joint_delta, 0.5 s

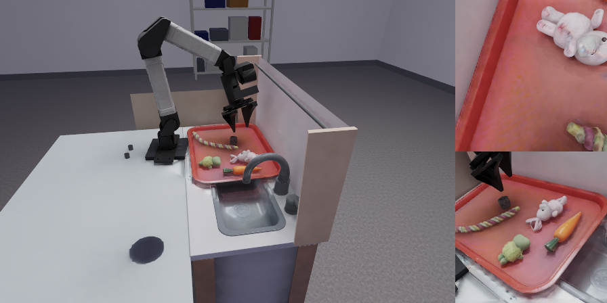R joints 15 82 53 -48 26 78, 274 35 75, 31 -37 -88, -89 -42 -14, 53. Camera 193 -913 524, 3 86 -51, 100 -4 0

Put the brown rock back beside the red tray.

R529481578324429532520
